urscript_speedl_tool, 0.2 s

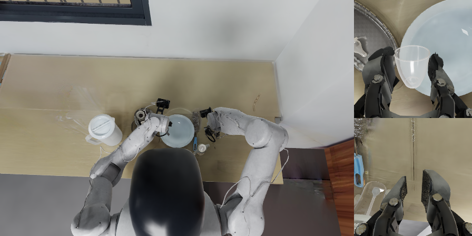R 200 1216 349, 0 100 0, 96 0 28, 20. L -76 1161 400, 8 94 34, 98 0 -22, 45. Camera 1273, 0 94 34, 100 0 0

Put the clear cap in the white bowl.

speedl(in_tool([0.000, 0.000, 0.000, 0.00, 0.00, 0.00]), a=5) # right
rq_move(215) # right
speedl(in_tool([-0.098, 0.211, 0.031, -0.01, 0.00, 0.01]), a=5) # left
rq_move(255) # left
